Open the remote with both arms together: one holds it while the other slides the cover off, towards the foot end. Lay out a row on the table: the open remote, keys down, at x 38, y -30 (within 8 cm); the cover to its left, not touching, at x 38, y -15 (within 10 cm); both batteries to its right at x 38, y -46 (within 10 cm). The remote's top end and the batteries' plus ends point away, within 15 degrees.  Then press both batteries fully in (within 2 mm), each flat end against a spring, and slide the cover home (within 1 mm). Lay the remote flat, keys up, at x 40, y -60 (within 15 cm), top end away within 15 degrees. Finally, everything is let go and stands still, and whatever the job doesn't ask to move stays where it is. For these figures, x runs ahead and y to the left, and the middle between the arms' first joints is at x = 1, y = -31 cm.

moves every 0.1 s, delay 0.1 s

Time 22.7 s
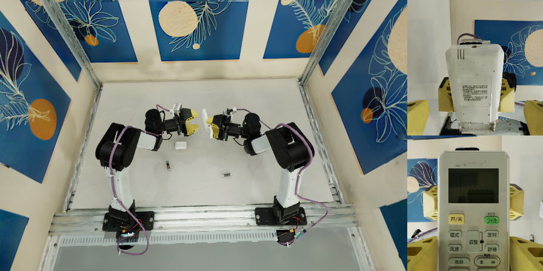C559 R501700384402500522499600499054 L493701391598500520500400503079

hold
L507502501499497500500
L512502502499496499500
L516503503499494499500
L517503505499494499500
L514503507499495499500
L511504509499495499500
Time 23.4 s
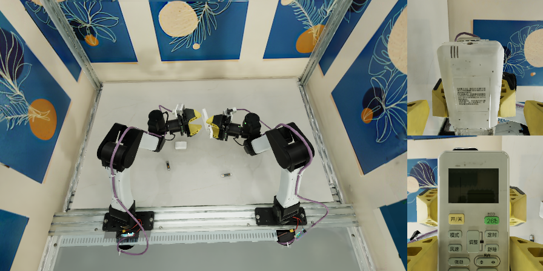C559 R501700384402500522499600499054 L497700390598499520499400503079

L510505509499495500500
L508506507499495500500
L509506506498496500500
L510507507498496501500
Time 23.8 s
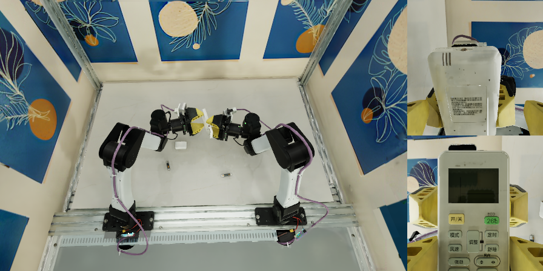C559 R501700384402500522499600499054 L499699391598498522498400502079

L508507507498496501500
L506508506498496501500
L504511505497496501500
L504511505497497501500
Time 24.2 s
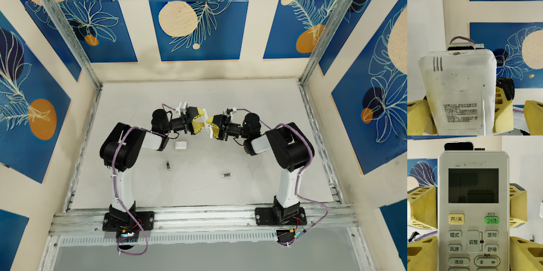C559 R501700384402500522499600499054 L501698392597498522497400501079

L504511505497497501500
L504510504497497501500
L503508503497497501500
L502505502
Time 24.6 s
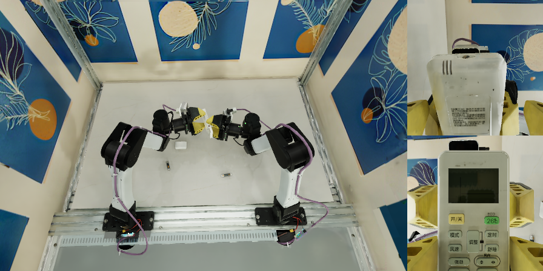C559 R501700384402500522499600499054 L501700392597498524498400502079

L500504502
L499504501
L500504500
L500503499
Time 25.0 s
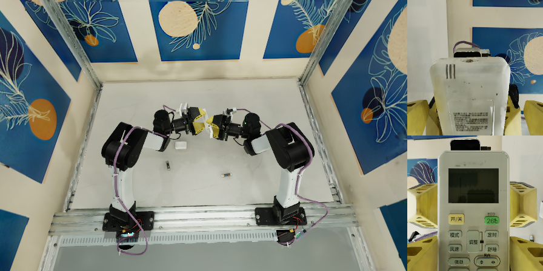C559 R501700384402500522499600499054 L501700393597499525498400503079

hold
hold
hold
hold
L500500499500501500460
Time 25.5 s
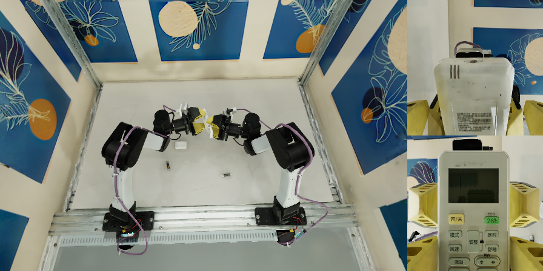C559 R501700384402500522499600499054 L501701393597499526498400504079

L500500499500501500460
L500500499500501500460
L500499499501501500460
L500499499501501500460
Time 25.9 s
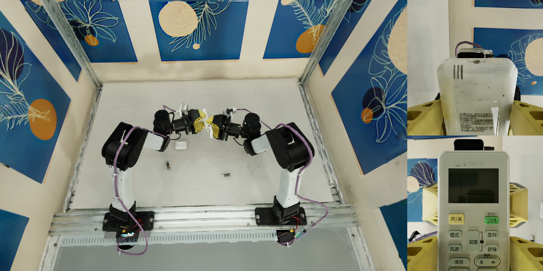C559 R501700384402499522499600499054 L501701393597500526499400504053

L500499499501501500460
hold
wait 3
R501501500500500500524
R500501500500500500524
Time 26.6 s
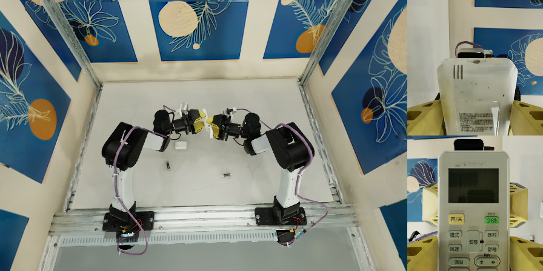C559 R501700384402499522499600499055 L501701393597500526499400504053

R500501499500500500520
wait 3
R512508488493495498500
R525515476487489496500
R536528468482487492500 L489532492482500512490
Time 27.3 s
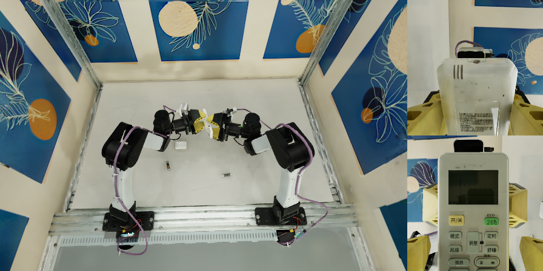C559 R502701384402500521500600497076 L502701393597500525499400504053

R541534461481485489500 L477564483463499524490
R530527456490482487500 L474558479468500534490
R518520451498479487500 L473537476481503539490
R510509451508476487500 L479516479495508541490
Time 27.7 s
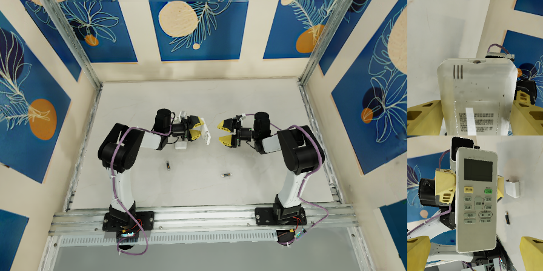C559 R514710378402515513513598485076 L497717390594526521520406529053

R507500456516474488500 L481506485503510543490
R508498460524472486500 L479510484503511546490
R509498460529469485500 L478518478500512548490
R511504461535464481500 L477521475497512549490
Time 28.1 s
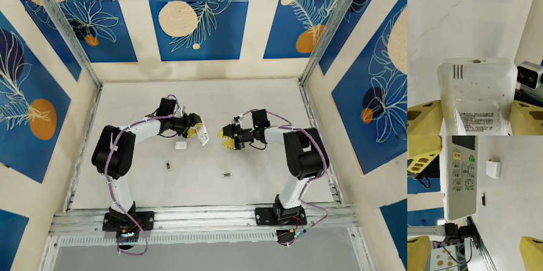C559 R515712372404529497529596507076 L495716390580558516555419521053

R514512462539461477500 L474524476495511550490
R514521460540456473500 L472530477491510551490
R515527457539454470500 L468533475489508552490
R517528454535454468500 L469529478489508551490
